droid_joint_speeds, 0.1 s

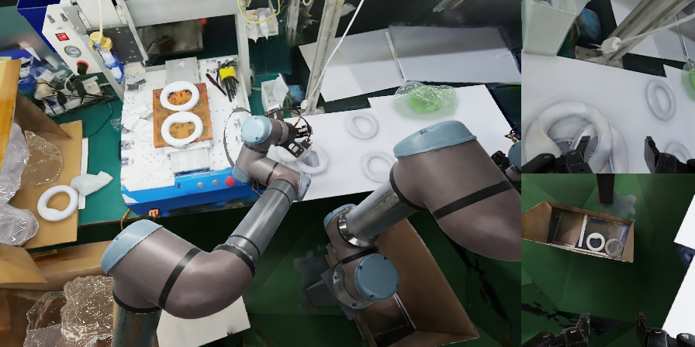R joints -12 -83 106 -113 -90 -11, 29 -835 175, 0 -1 -100, 100 1 0, 52. L joints 31 -47 77 -159 -105 141, 500 -407 152, 8 -65 -76, -44 -70 56, 60. Camera 93 -1 1033, 36 -22 -91, -51 -86 0

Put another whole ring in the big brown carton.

[0.00, 0.00, 0.00, 0.00, 0.00, 0.00, 0.41, -0.10, 0.17, -0.50, 0.82, 0.20, 0.57, 0.32]
